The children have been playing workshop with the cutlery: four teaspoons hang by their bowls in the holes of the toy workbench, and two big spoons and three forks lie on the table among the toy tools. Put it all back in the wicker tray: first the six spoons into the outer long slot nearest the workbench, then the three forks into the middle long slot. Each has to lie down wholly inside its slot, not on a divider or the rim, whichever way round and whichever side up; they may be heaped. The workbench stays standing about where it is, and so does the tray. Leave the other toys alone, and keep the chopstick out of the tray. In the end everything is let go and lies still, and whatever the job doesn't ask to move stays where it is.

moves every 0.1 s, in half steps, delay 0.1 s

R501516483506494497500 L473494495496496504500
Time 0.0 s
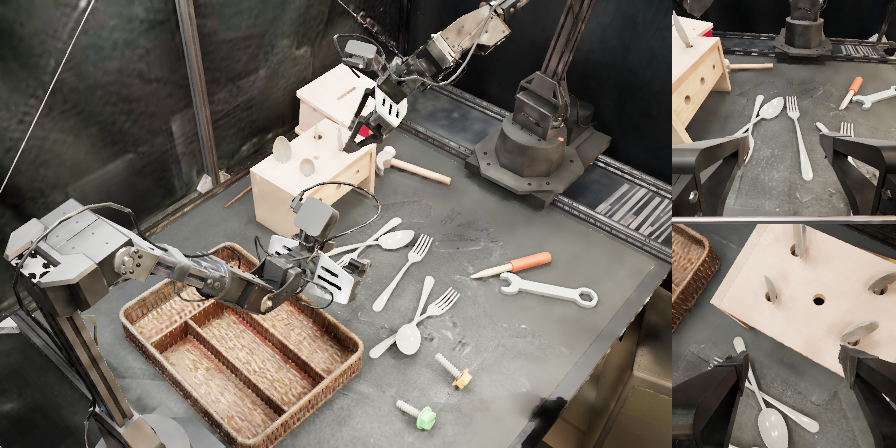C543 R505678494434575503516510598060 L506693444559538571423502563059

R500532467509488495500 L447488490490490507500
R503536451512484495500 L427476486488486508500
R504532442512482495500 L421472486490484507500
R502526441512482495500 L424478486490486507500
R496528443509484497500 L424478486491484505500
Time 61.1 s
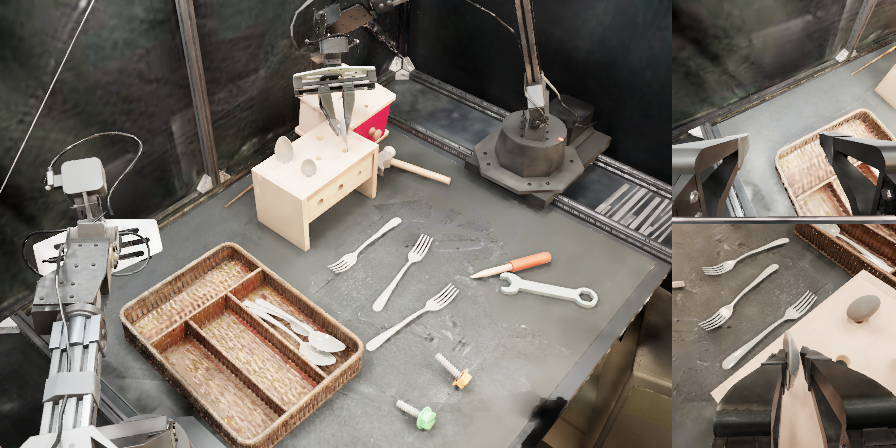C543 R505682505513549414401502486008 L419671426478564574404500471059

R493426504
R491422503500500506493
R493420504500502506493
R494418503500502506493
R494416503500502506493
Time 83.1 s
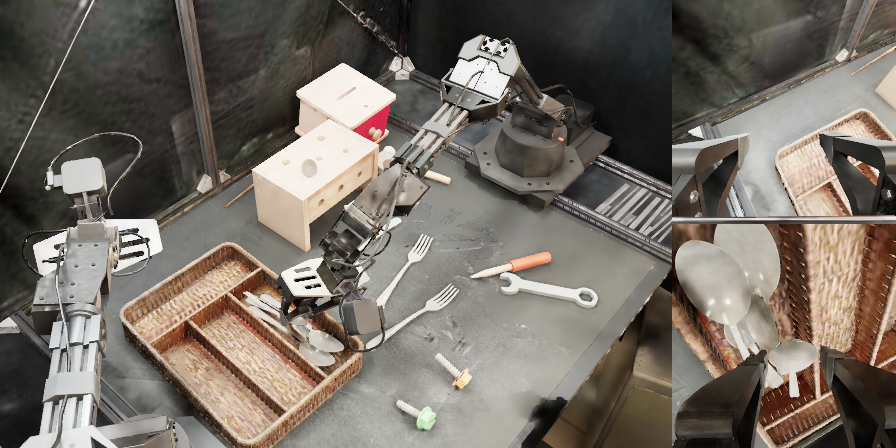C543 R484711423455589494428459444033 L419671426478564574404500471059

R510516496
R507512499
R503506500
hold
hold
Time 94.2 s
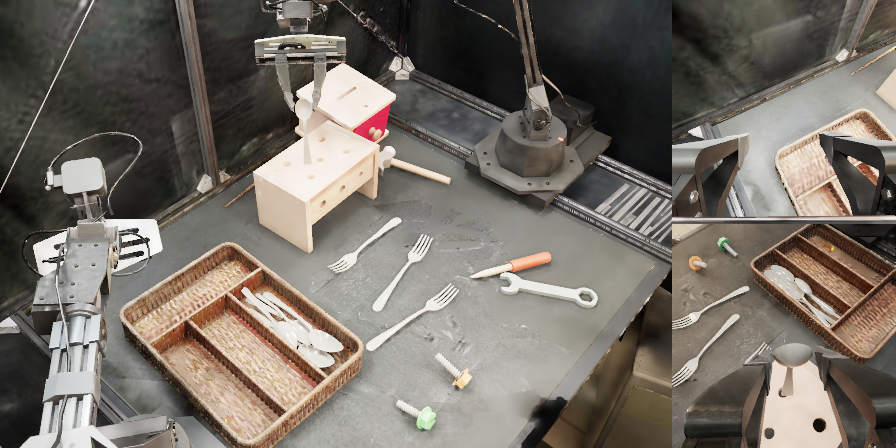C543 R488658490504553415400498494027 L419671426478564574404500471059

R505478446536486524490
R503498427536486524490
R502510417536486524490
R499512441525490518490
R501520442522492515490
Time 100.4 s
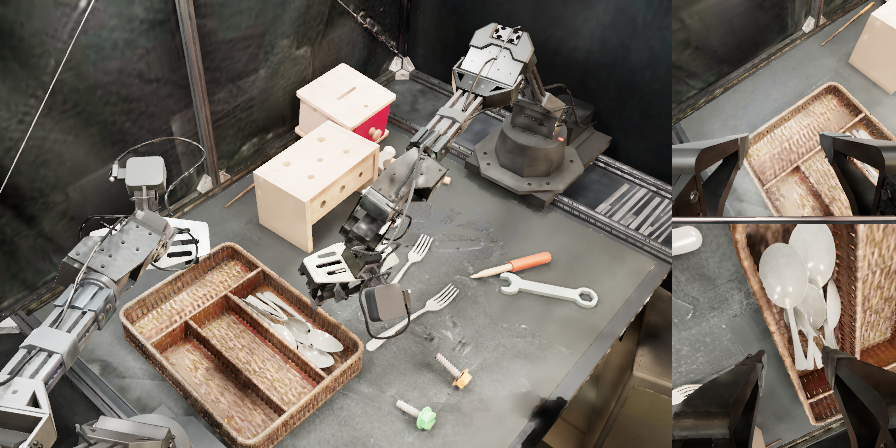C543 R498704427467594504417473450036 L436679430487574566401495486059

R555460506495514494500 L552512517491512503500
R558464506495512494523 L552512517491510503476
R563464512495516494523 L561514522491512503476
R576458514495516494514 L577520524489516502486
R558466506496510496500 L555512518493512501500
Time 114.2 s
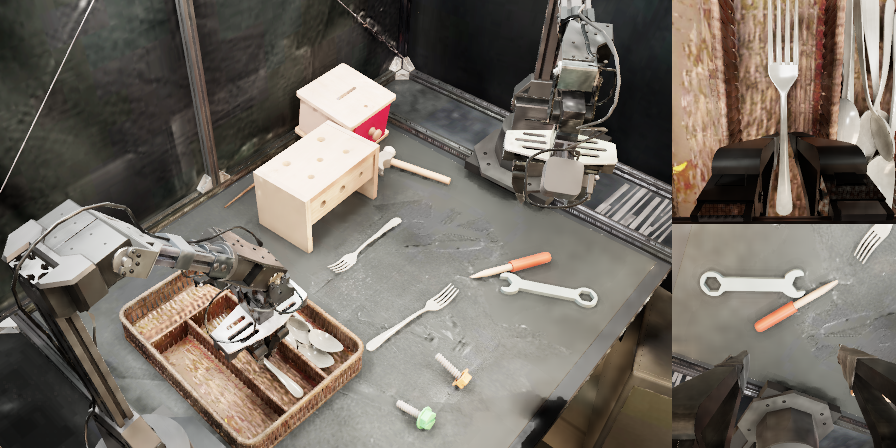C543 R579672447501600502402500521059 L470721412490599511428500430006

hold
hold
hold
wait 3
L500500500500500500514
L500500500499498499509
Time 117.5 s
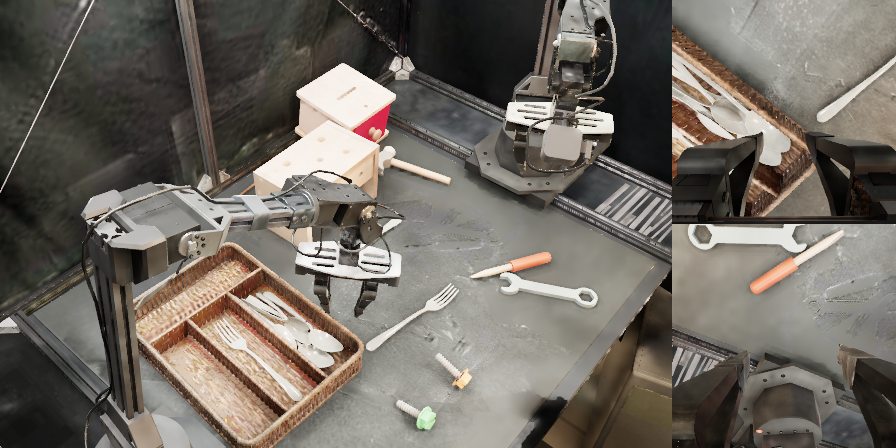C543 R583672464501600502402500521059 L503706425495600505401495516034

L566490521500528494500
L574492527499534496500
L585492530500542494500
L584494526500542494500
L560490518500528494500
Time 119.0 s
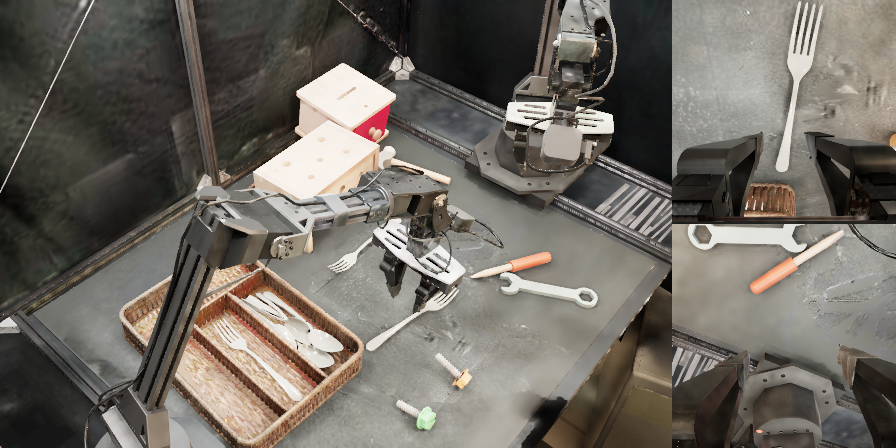C543 R583672464501600502402500521059 L528713434497600499431499572034

L525486507503520492500
L524482505505512493500
L521478505505504493500
L520476506505502493500
L520476504505502493500
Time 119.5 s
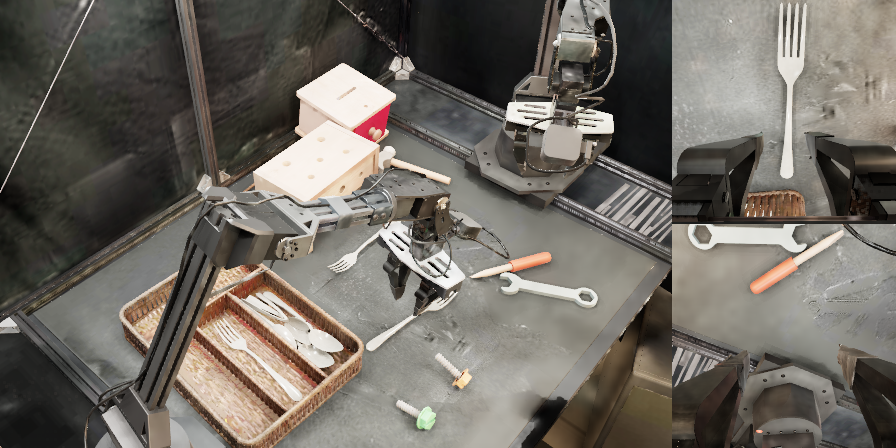C543 R583672464501600502402500521059 L529715435497600498439500579034

L518476505505502493500
L515480502503502494500
L513482502503500494500
L508484500
L503488503
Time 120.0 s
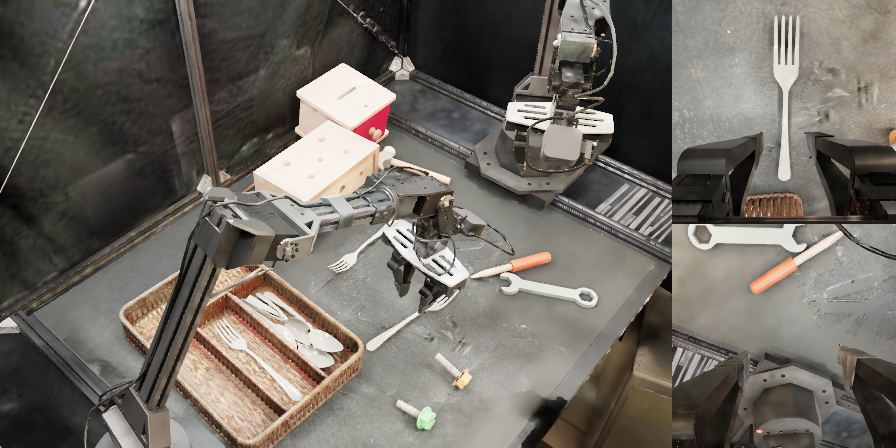C543 R583672464501600502402500521059 L531714435499600499439500579034

L501490501
hold
hold
hold
hold
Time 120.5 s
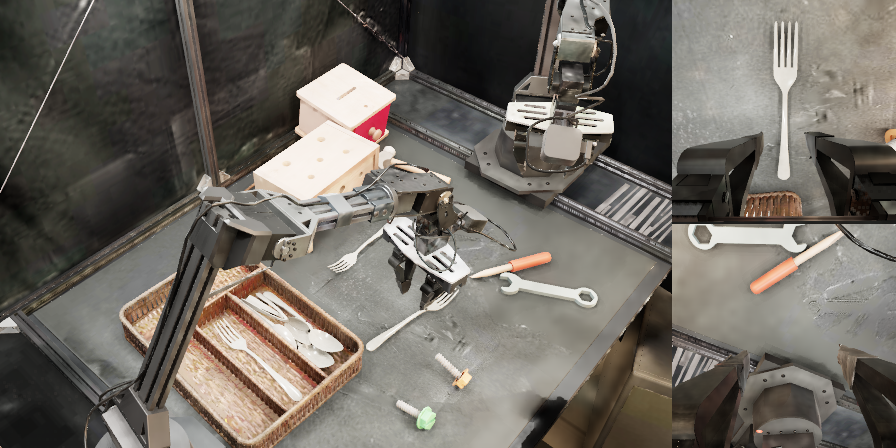C543 R583672464501600502402500521059 L531712435500600500439500579034

hold
L499524499
L494550497
L492566494
L489574491
L486568491497502506500
L488558492497502506500
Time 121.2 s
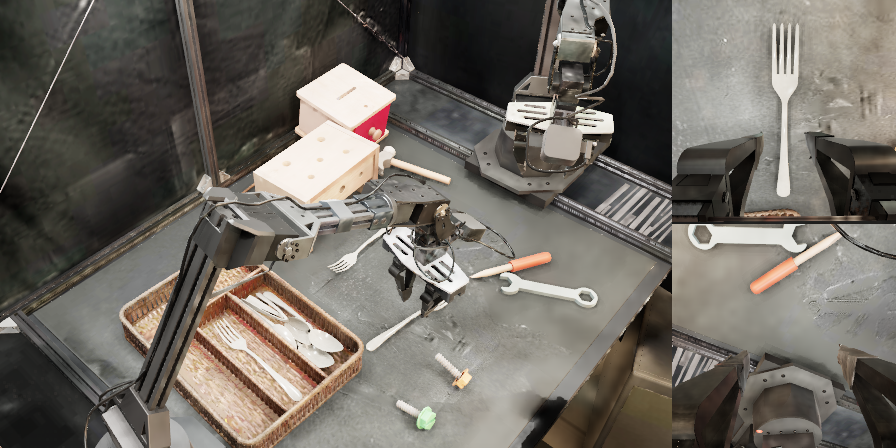C543 R583672464501600502402500521059 L532718436503600502439500579034

L488544492495500507500
L488538492495500507500
L488530492495500507500
L488526492497500506500
L489524494497500506500
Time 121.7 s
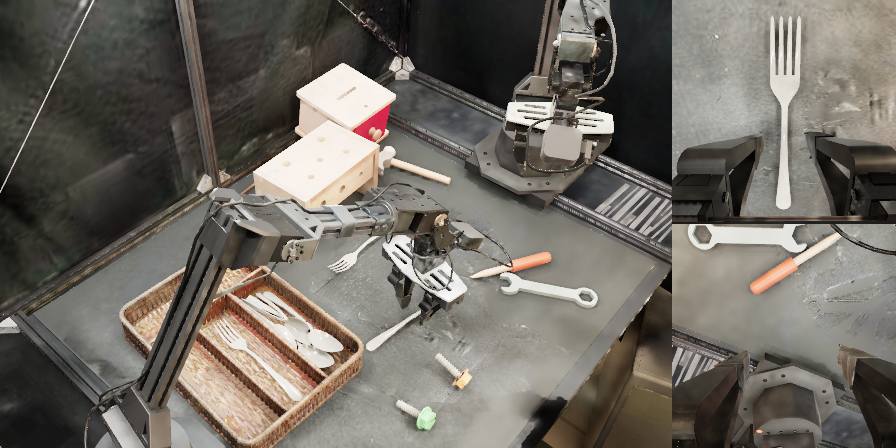C543 R583672464501600502402500521059 L532722436502600502439500580034

L489524491497500506500
L489522491497500506465
L490520493496500504465
L496512496497500503478
L496508498499500501494
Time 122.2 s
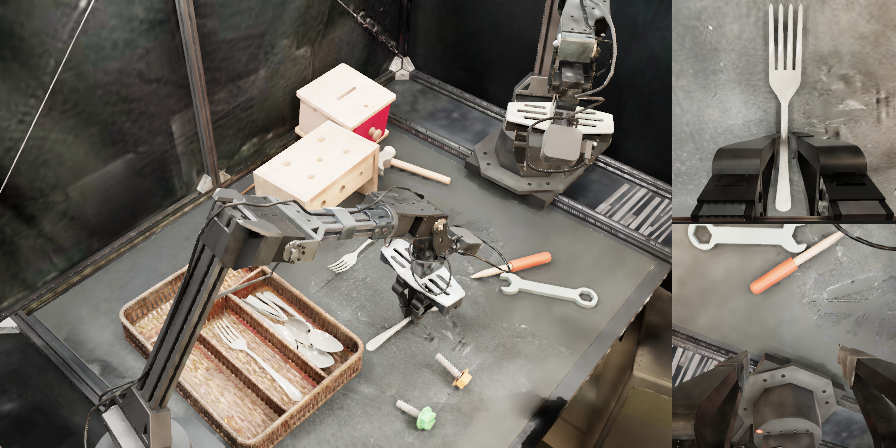C543 R583672464501600502402500521059 L531724435501600501439500580006

L496508498499500501494
L496508498499500501494
L497494500
L497482500
L503456503
L508430509
L516410518
L520396522505500493494
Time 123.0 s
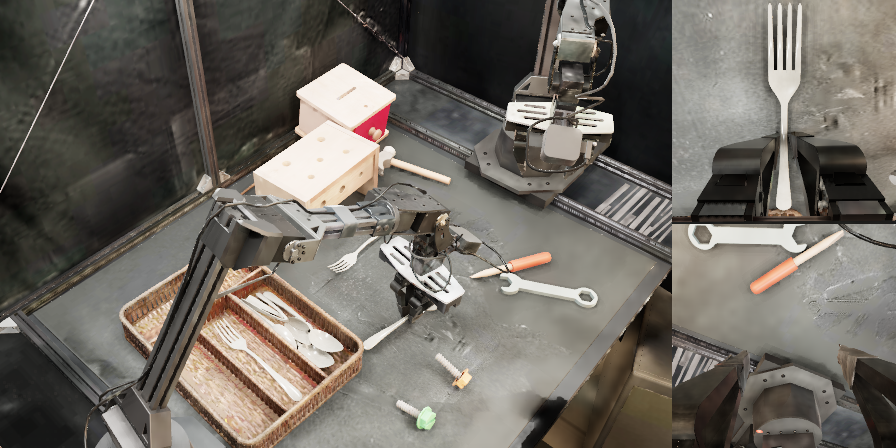C543 R583672464501600502402500521059 L529721434497600497439500579006

L519414521506500492494
L515440516506500492494
L512458513507500493494
L511464515507500493494
L511464512506502492494
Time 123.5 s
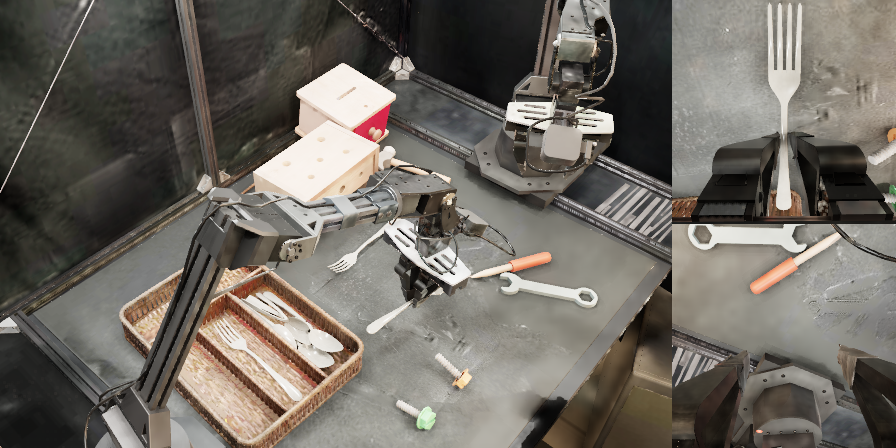C543 R583672464501600502402500521059 L531713435497600497439500579006

L511464512506500492494
L510470510505500493494
L505484506
L501494504
hold
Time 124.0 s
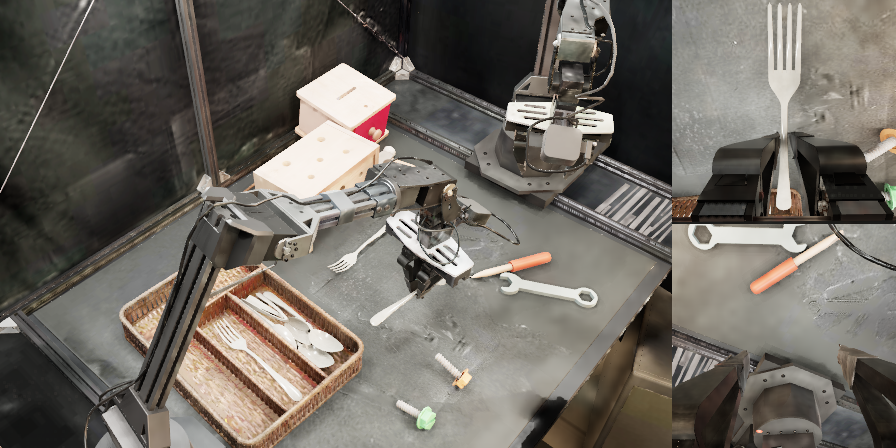C543 R583672464501600502402500521059 L532709436500600500439500580006

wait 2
L496488498500514500494
L489478497500530500494
L473470492500538500494
L457472483499540501494
L434478476498540504494
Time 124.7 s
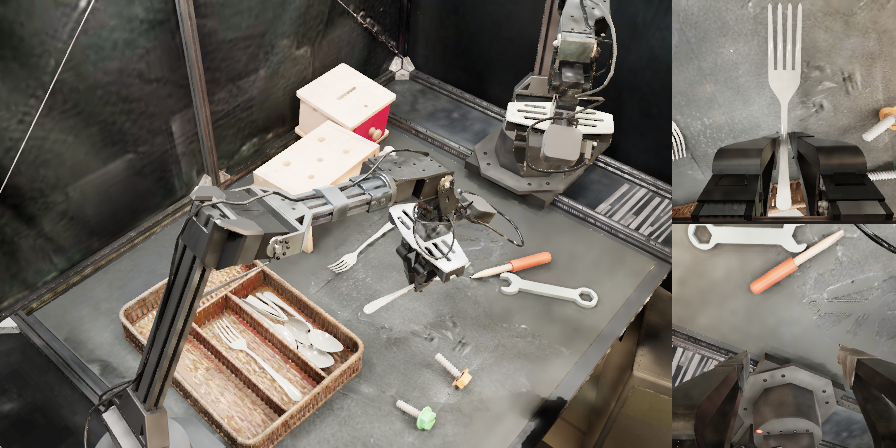C543 R583672464501600502402500521059 L531704436502600501455500590006

L425482472498540504494
L418488470498538504494
L413492468497536503494
L432500473496526504494
L430506472496524504494
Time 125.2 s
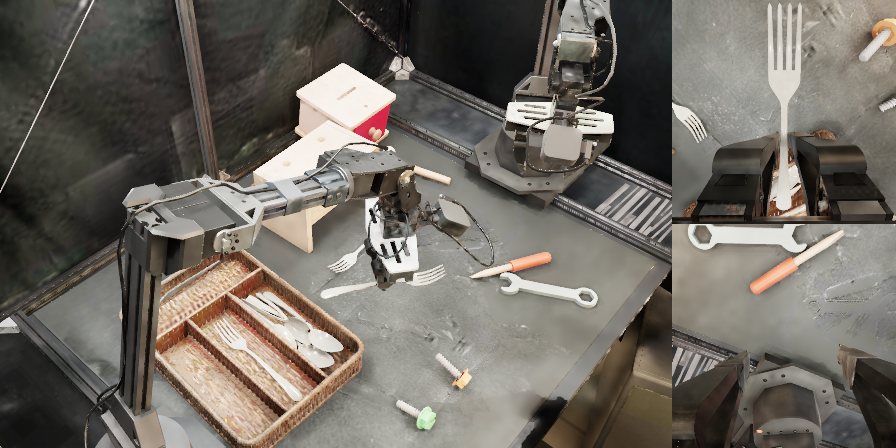C543 R583672464501600502402500521059 L516697431502600501485499599006

L423510467497528506494
L428510469496526504494
L425514469496526504494
L418518467494528505494
L425520469494526505494
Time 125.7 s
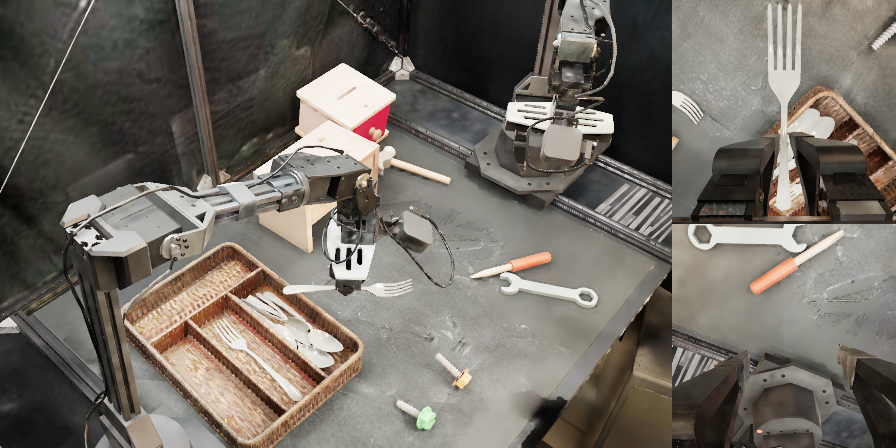C543 R583672464501600502402500521059 L502695426503600501507498600006

L421526467495526507494
L419530463495528507494
L428532466494524505494
L426538468494526505494
L421544465494532505494
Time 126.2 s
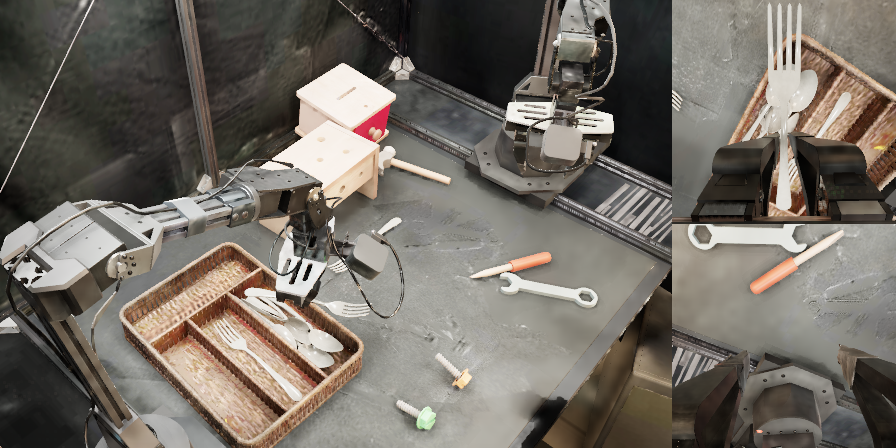C543 R583672464501600502402500521059 L487696421503600502529497596006

L433542469493526507494
L437552471493526507494
L435562468493530507494
L447556473491522505494
L457558474491520505494
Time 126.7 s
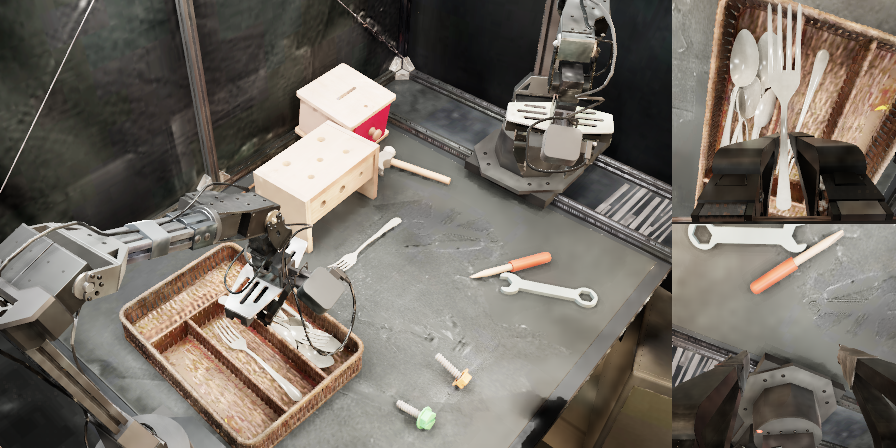C543 R583672464501600502402500521059 L475701417503600503551496586006

L466562475490522507494
L466566475490522507494
L471558475490516507494
L477554478490512507494
L482552478490510507494
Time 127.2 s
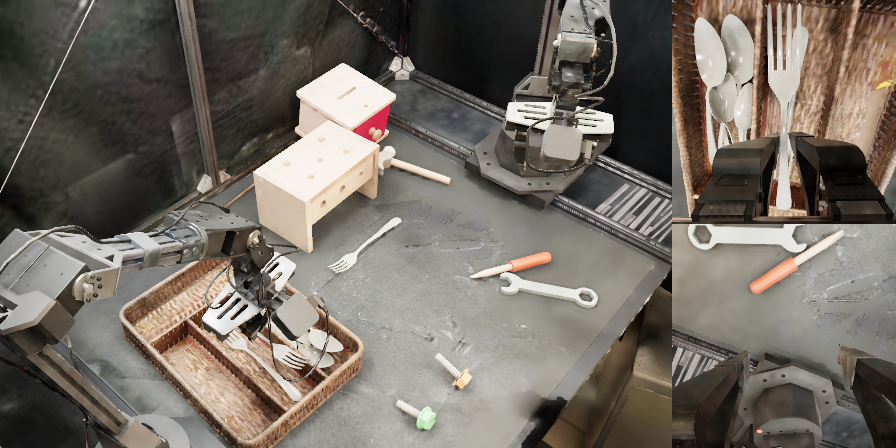C543 R583672464501600502402500521059 L470708415503600504564495576006

L484550480488508508494
L484548480488508508494
L484546480487508507494
L484546477488506505494
L484546477488506505494
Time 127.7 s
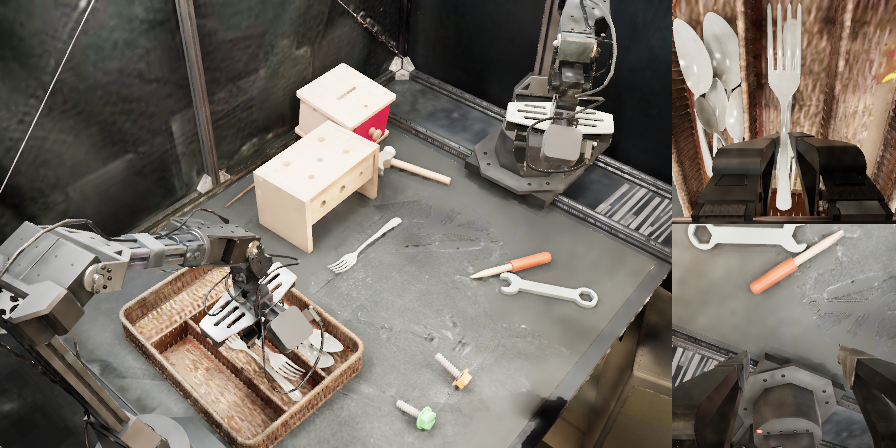C543 R583672464501600502402500521059 L470713415503600504570495571006

L485540475488504508494
L487534477488502508494
L487530477487500507494
L487528477488500505494
L488528476487498507494
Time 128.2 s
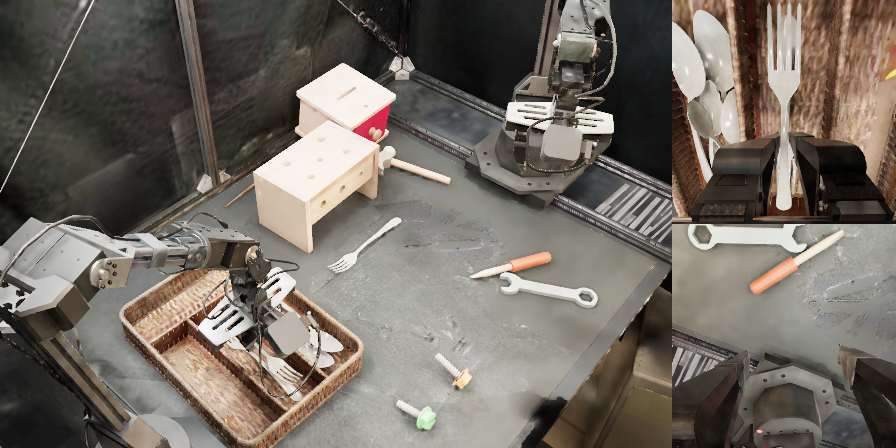C543 R583672464501600502402500521059 L469715415503600504572495569006

L487526477488498505494
L491520481491500505494
L493512487494498503494
L496506496
L497504497
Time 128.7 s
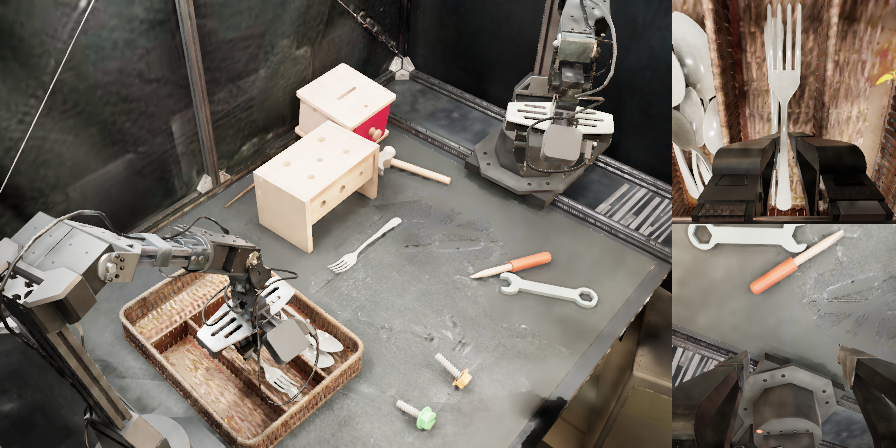C543 R583672464501600502402500521059 L468718413501600499572500570006

hold
hold
hold
L500500500500500500514
L500500500500500500509
L500500500500500500506
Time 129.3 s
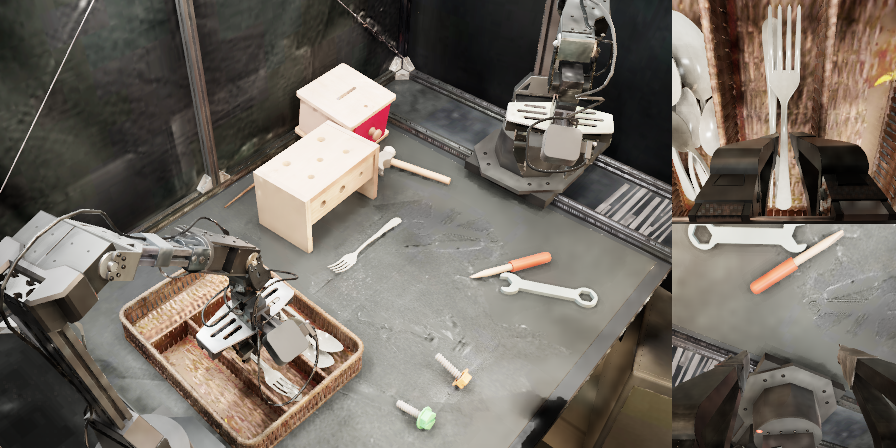C543 R583672464501600502402500521059 L468718413501600499572501570011

hold
hold
hold
L500474500
L500446500
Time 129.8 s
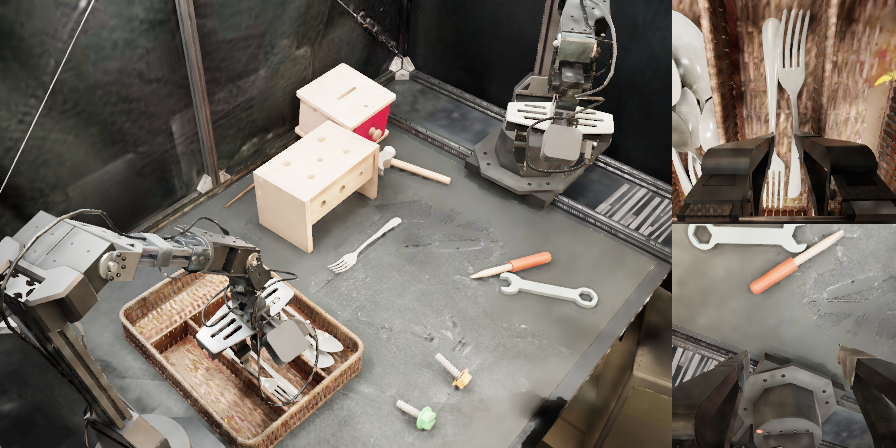C543 R583672464501600502402500521059 L467718412500600498572501570015

L507436507503488500500
L514440517507476499500
L523454531509466497500
L531462539510464499500
L542470554510462499500
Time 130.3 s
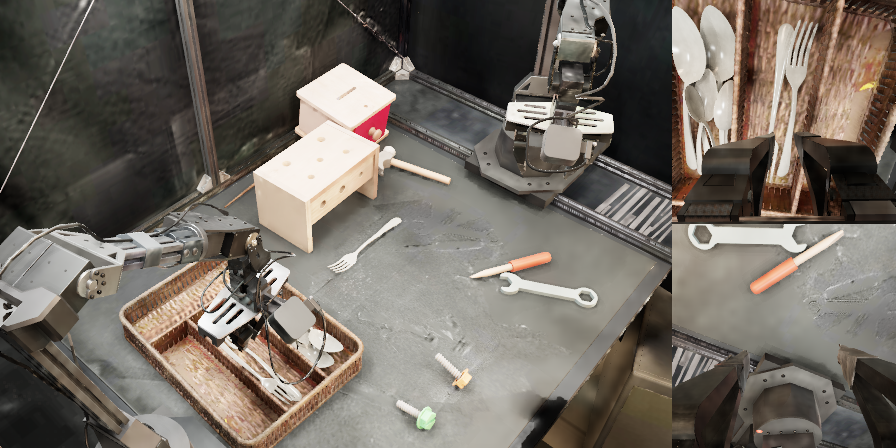C543 R583672464501600502402500521059 L468709413500600499558501582015

L550474563510462499500
L557476570510464499521
L561478574510466499521
L549482558507476499512
L550484560507478499500
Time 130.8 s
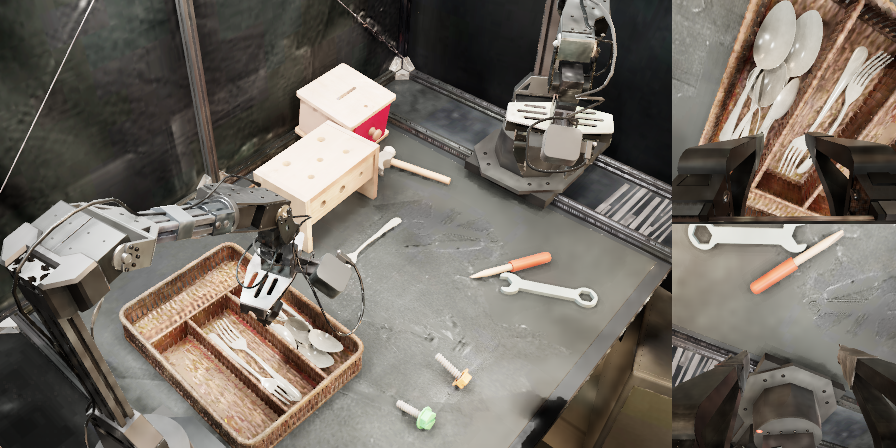C543 R583672464501600502402500521059 L476706425498600502530498595034

L556484566509476497500
L556484563509478497500
L556484566509476497500
L558484571509474497500
L560484570509476497500
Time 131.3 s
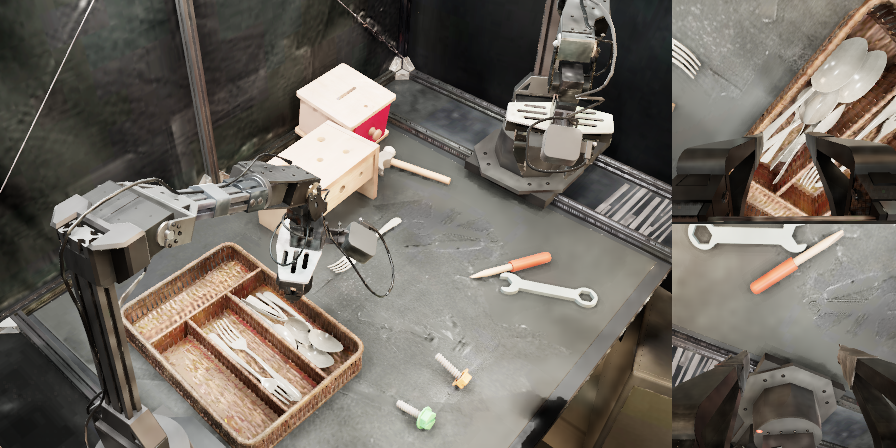C543 R583672464501600502402500521059 L485705437496600504509496600035

L561486572509476497500
L562486573511474498500
L560484570511476498500
L564484572511476498500
L565484573510474496500
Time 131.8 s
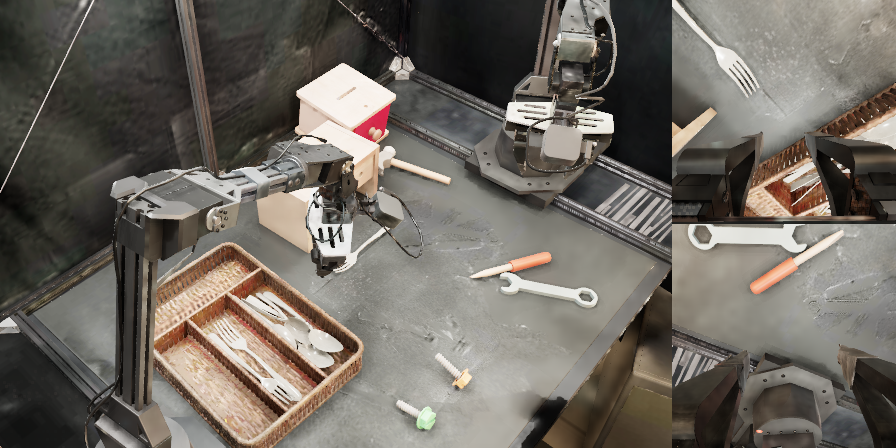C543 R583672464501600502402500521059 L495706451494600506487493599035

L560484567510476496500
L560484567511474498500
L563484570511470498500
L556482557510476496500
L552482553510476496500
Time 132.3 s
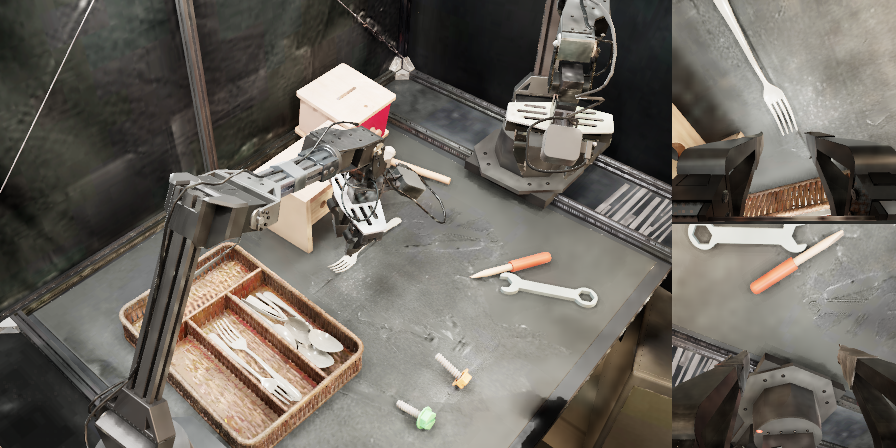C543 R583672464501600502402500521059 L505709465491599507464491593035

L549480553513476496500
L546480547513478496500
L541480541513478496500
L537480534510480496500
L533476530510482496500
